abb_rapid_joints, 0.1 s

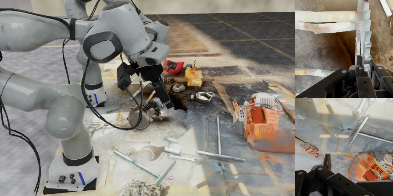R joints -3 -64 -7 -162 -2 125 -7, 343 -349 385, 45 3 -89, -2 100 2, 88. L joints -7 -10 10 -147 16 128 29, 397 361 169, -14 18 -97, 59 81 6, 7. Camera 204 -957 770, 10 85 -52, 99 -11 0
T_ROB_R: MoveAbsJ [-3.1,-63.5,-6.6,-161.8,-1.5,124.8,-6.6], vmax, fine, tool0;
T_ROB_R: g_MoveTo 87.6;
T_ROB_L: MoveAbsJ [-6.8,-10.2,9.9,-147.3,15.7,128.3,28.9], vmax, fine, tool0;
T_ROB_L: g_MoveTo 7.5;

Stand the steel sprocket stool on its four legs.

T_ROB_L: MoveAbsJ [-6.9,-10.6,9.9,-146.9,15.3,127.4,29.4], vmax, fine, tool0;
T_ROB_L: g_MoveTo 0.2;
